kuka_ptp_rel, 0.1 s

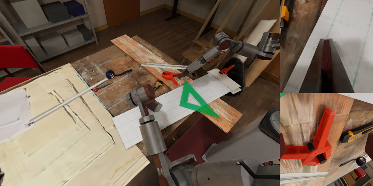R joints 142 -78 -140 -79 50 70 -136, 527 -46 77, 35 49 -80, -14 87 47, 84. L joints -106 -80 111 -95 -48 83 54, 515 231 42, 11 -63 -77, -98 -18 0, 0. Camera 222 595 725, 46 -39 -79, -64 -76 0

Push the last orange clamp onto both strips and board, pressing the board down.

R: PTP_REL {A1 3.47, A2 -2.02, A3 -3.00, A4 1.90, A5 -2.26, A6 2.55, A7 -3.86}
